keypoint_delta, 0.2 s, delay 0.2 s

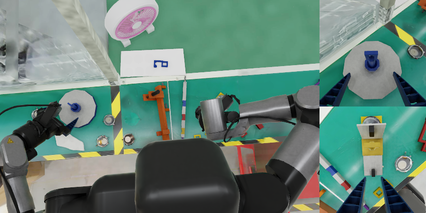R 192 1073 126, 11 98 13, 77 0 -63, 30. L -375 1081 156, 42 71 56, 80 0 -60, 87. Camera 1147, 0 99 17, 100 0 0

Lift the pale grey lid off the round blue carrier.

R500500500503500497496500503 L512518515476499518525499481
